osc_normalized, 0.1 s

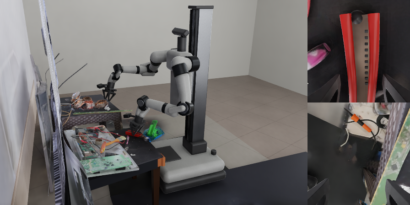R 463 -391 138, 32 10 -94, 33 -95 1, 57. L 368 29 24, 20 -16 -97, -76 -65 -6, 46. Base. Camera 834 1616 840, -33 -88 -34, -94 35 0

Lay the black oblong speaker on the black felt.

[0.000, 0.000, 0.000, 0.000, 0.000, 0.000, -0.27, -0.010, 0.001, 0.043, 0.000, 0.000, 0.000, -0.05, 0.000, 0.000, 0.000]
